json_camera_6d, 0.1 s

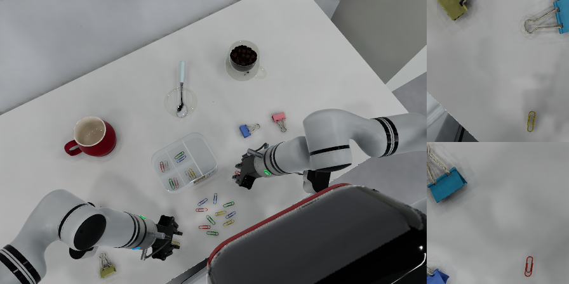R 62 72 772, -33 21 92, -28 91 -31, 21. L -86 219 722, 34 36 87, 18 -93 31, 22. Camera 806, 0 -32 -95
{"right": {"position": [0.062, 0.072, 0.772], "rotation": [0.902, 0.356, 0.243, -0.276, 0.910, -0.311], "gripper": 0.021}, "left": {"position": [-0.086, 0.219, 0.722], "rotation": [-0.924, -0.055, 0.378, 0.182, -0.933, 0.311], "gripper": 0.022}}

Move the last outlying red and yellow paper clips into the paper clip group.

{"right": {"position": [0.065, 0.066, 0.775], "rotation": [0.892, 0.391, 0.226, -0.317, 0.899, -0.302], "gripper": 0.022}, "left": {"position": [-0.090, 0.225, 0.721], "rotation": [-0.918, -0.083, 0.387, 0.214, -0.927, 0.307], "gripper": 0.022}}
